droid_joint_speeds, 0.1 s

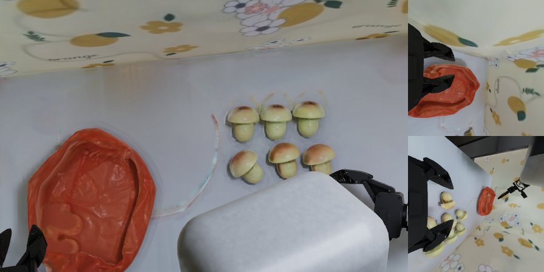R joints -4 -82 71 -103 -10 -44 2, 180 -174 100, 27 88 -39, 95 -19 24, 92. L joints 82 22 39 -150 48 25 5, 208 385 147, 72 1 -70, 3 -100 1, 40. Camera 119 55 1105, 22 -3 -97, -14 -99 0

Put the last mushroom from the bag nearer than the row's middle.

[0.01, 0.08, 0.00, 0.05, 0.02, 0.02, 0.00, 0.00, -0.04, 0.03, -0.04, 0.03, 0.00, 0.00, 0.02, 0.55]
